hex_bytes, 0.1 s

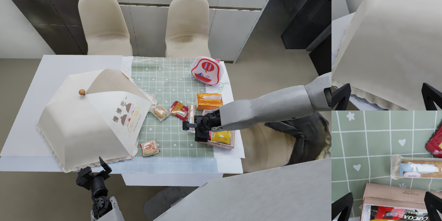R 168 860 286, -19 98 11, 5 -11 99, 89. L -346 794 100, -52 34 78, 84 0 55, 89. Base. Head -32 64. Camera 964, 0 90 43, 100 0 0

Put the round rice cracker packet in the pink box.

8B87D08228258297D4015800800800800800800031800800800800800
